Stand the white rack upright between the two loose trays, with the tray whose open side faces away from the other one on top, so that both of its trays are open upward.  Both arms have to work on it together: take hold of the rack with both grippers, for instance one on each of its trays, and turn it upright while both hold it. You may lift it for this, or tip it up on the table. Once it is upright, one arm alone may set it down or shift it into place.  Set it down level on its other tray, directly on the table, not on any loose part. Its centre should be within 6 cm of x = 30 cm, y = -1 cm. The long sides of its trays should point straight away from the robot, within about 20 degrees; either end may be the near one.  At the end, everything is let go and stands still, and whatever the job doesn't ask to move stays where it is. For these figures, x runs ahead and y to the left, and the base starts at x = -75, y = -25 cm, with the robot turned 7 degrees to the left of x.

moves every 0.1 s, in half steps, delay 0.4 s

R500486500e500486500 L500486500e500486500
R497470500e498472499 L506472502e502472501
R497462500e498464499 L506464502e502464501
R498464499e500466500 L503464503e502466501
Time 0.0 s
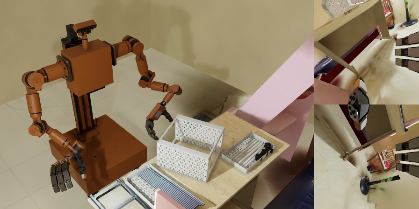C534 R375881598551578464564495577114e300844686 L517895749581526448446503416121e469842828 E500528

R498464499e500466500 L503464503e502466501
R499464502e500464500 L503464503e502464501
R499464502e500464500 L503464503e502464501
R498464499e500466500 L504464501e500464500
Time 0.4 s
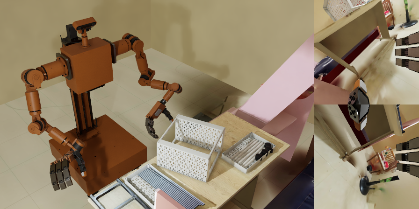C534 R375875598551578464563495577114e300839686 L517889749581526448446503416121e468837828 E500528

R498464499e500466500 L503464500e500466500
R500464500e500466500 L502464501e500464500
R500464500e500464500 L500466500e500464500
R497464500e499464502 L500466500e500464500
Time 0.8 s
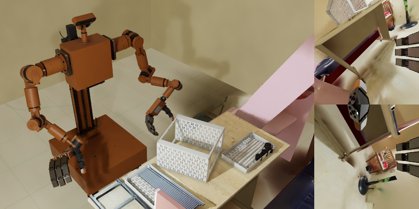C534 R375869598551578464563495577114e300833686 L517882749581526448446503416121e468831828 E500528

R497464500e497464500 L502464501e502464501
R498464499e498464499 L502464501e502464501
R498464499e500464500 L502464501e500464500
R499464502e499464502 L502464501e500464500
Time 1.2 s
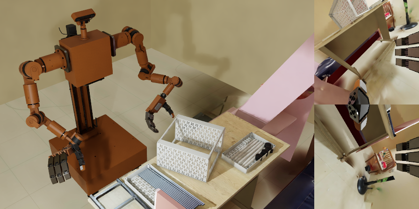C534 R375862598551578464563495577114e300826686 L517875749581526448446503416121e468824828 E500528

R497464500e497466500 L503464500e500464500
R498464499e499466502 L500466500e500464500
R498462499e500464500 L500466500e500464500
R500462500e498464499 L502464501e500464500
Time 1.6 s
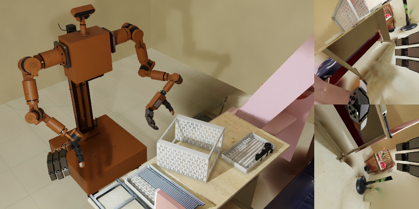C534 R375855598550578464564495577114e300819686 L517868749581526448446503416121e468817828 E500528

R499464502e498466499 L502464501e500464500
R497464500e499466502 L500464500e500464500
R498464499e499464502 L503464500e502464501
R498464499e500464500 L503464500e502464501
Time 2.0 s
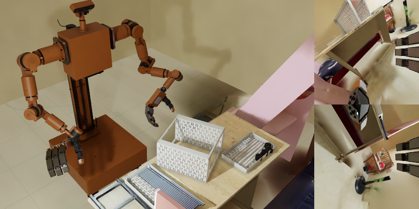C534 R375848598551578464564495577114e300812686 L517861749581526448446503416121e468810828 E500528

R499464502e498464499 L500464500e500464500
R499468502e497468500 L502470501e500470500
R498482499e499484502 L502484501e500484500
R498494499e499494502 L502494501e500494500
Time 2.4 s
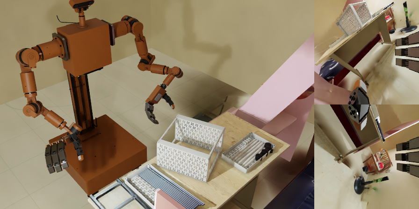C534 R375840598551578464564495577114e300804686 L517854749581526448446503416121e468802828 E500528

Re498498499 Le500498500
Re498498499 Le500498500
Re499498502 Le500498500
hold
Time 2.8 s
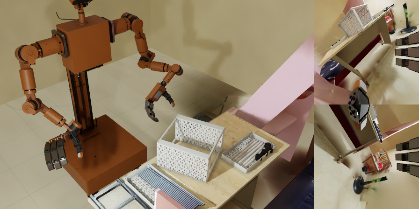C534 R375836598551578464564495577114e300800686 L517850749581526448446503416121e468798828 E500528

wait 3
R507492504500498506460 L487494494496500502460
R516486506499494510460 L472488489492500506460
R535472515500486521495 L445472475481498513483
R551458518498480533487 L414462464474498517476
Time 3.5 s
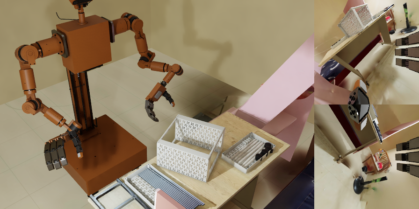C534 R375836598551578463564495577114e299800686 L517850749581526448446503416121e468798828 E500528

R560452523497476537500 L399454457469496520500
R564448524498476538500 L391452455465496522500
R568446525500474540500 L391450455465496522500
R570444527498474541500 L389450453466496523500
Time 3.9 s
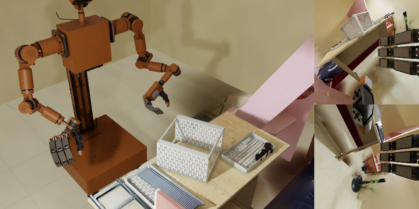C534 R381832600543584467558502581062e293799685 L509846745580526446447491416058e462799828 E500528

R565448526498474541500 L392450453466496523500
R570448527500474540500 L389450453465496525500
R570448527500474540500 L391450455466496523500
R558460522504478535500 L392450453465496522500
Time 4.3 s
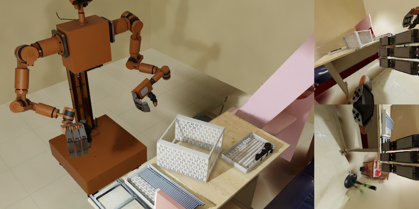C534 R395821605521593471539519590063e284798682 L486835735578524442452462421059e443799826 E500528

R545468521504484520500 L437472474480498514500e468488528
R556458528503480521500e523478401 L439472476481498515500e475488534
R567448530502476534500e538450320 L408456462470496519500
R574444531503472542500e569424303 L388450455466496523500
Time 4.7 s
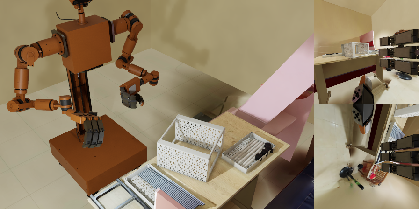C534 R408810610494595470515531594062e286797680 L463824725576520438463435434059e424795825 E500528

R578440529503470548500e600406322 L389452453466496523500e458474506
R577440530502470547500e617396358 L392452453466496524500e475482507
R573440529501474541500 L394452455468498525500
R571440525498476541500 L394452454468498525500
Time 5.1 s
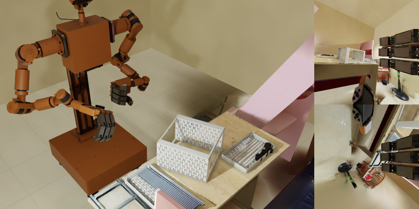C534 R419802614479592468496532595062e295792664 L445816717574517435473419448059e414791827 E500528

R573442529500474540500 L393450452466496523500
R560450526502478534500e608436499 L411456459473498519500e511498467
R548460524500484527500e594472532 L427464468478500516500e522506472
R532478521501490517500 L453478477485498511500
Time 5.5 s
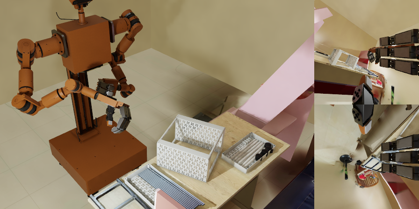C534 R436789620453579460464525590063e320771637 L419804706574512434492404474059e407787823 E500528

R521486516502494510500 L472488486492500506500
R509492505e521504519 L488492495e515506495
R503498503e508506512 Le514508505
hold
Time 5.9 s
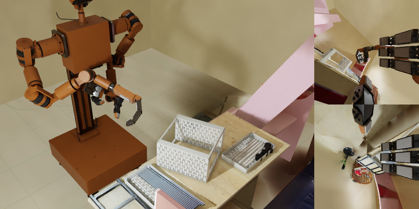C534 R446781624444568452448517584063e339760635 L404797700574509433503401490059e407785817 E500528

hold
hold
B505498503
B509497507
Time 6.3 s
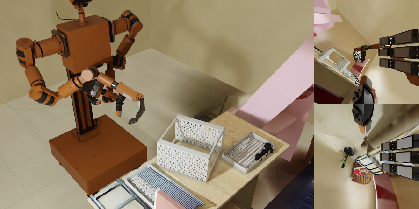C534 R448779625443566452447515583063e344759638 L401795699574509433505400493059e409786815 E500528

B514495510
B517494510
B518493513
B518493513
B518493514
B518493514
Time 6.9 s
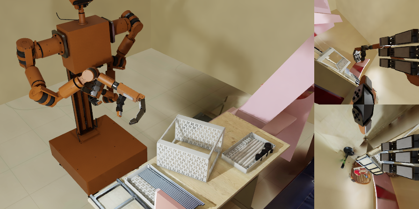C534 R450779623443566451446515583063e345759636 L403795697574509433505400493059e409786813 E500528

B519493514
B519493514
B519493514
B518493514
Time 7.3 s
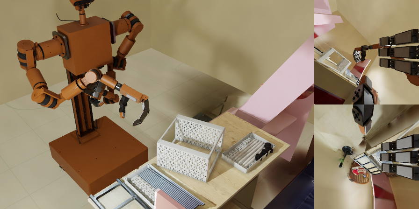C534 R455779621444566450444515582063e350759631 L406795693576509435505400493059e410786810 E500528

B518493514
B518493514
B518493514
B519493514
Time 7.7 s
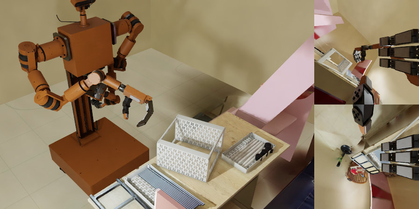C534 R460779618445566449442515580063e355759626 L410795689577509437505400493059e411786806 E500528

B519493514
B518493514
B518493514
B518493514
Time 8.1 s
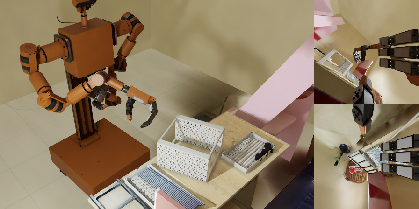C534 R466779616447566447441515579063e360759621 L413795686579509439506400493059e412786802 E500528

B518493514
B519493514
B519493514
B518493514
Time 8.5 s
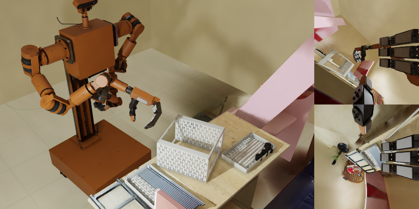C534 R471779613448566446439515578063e365759616 L417795682580509441506400493059e413786799 E500528

B518493514
B518493514
B518493515
B518493515
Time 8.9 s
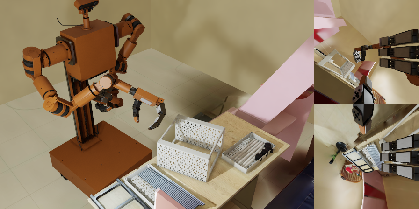C534 R477779611449566445437515576063e371759611 L421795679581509442506400494059e414786795 E500528

B518493515
B518493514
B518493514
B519493514
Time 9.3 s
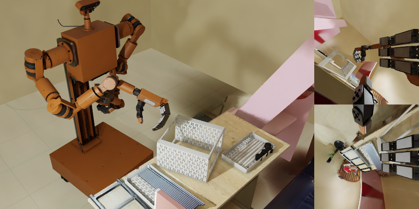C534 R482779609451566444435515575063e376759607 L425795675583509444506400494059e415786791 E500528

B519493514
B519493514
B518493514
B518493514
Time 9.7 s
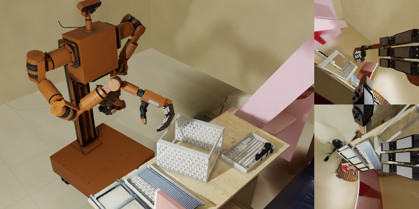C534 R488779607452566443433515573063e382759602 L429795672584509446506400494059e416786788 E500528

B518493514
B518493514
B518493514
B518493514
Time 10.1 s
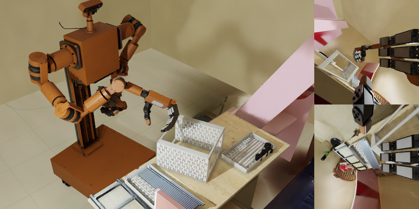C534 R494779605453566441432515571063e388759598 L433795669585509448506400494059e418786784 E500528

B518493514
B518493514
B518493514
B518493515
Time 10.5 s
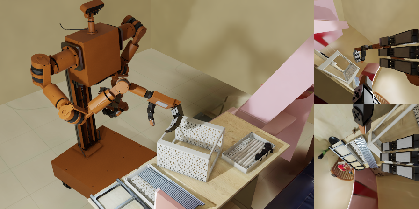C534 R499779604455566440430515570063e394759594 L438795666586509450506400494059e419786781 E500528

B518493515
B518493514
B518493514
B518493514
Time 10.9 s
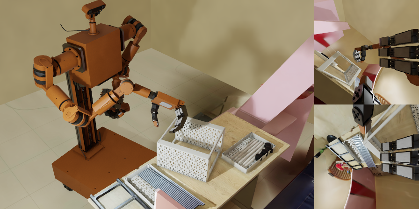C534 R505779602456566439428515568063e400759590 L442795663588509452507400494059e421786778 E500528

B518493514
B518493514
B519493514
B519493514
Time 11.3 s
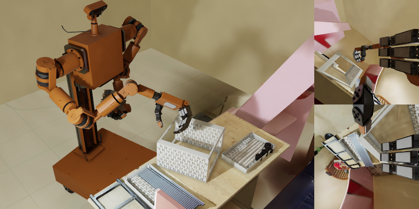C534 R511779601458566438427515566063e406759586 L446795660589509455507400494059e422786774 E500528

B519493514
B518493514
B518493514
B518493515
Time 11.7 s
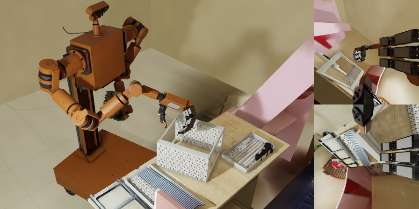C534 R517779600459566437425515565063e412759583 L451795657590509457507400495059e424786771 E500528

B518493514
B518493514
B518493514
B518493514
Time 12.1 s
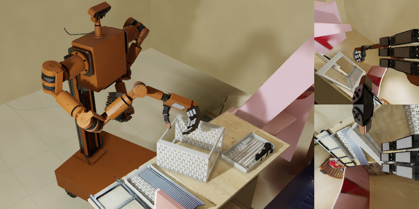C534 R522779599461566436424515563063e419759579 L455795655591509459507400495059e426786767 E500528

B518493514
B518493514
B518493515
B518493514
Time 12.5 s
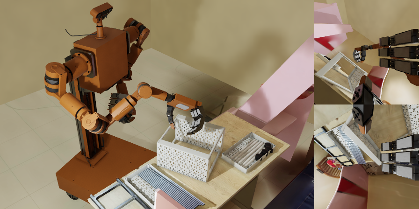C534 R528779598462566435422515561063e425759576 L460795652592509461507400495059e428786764 E500528

B518493514
B518493514
B518494514
B518494514
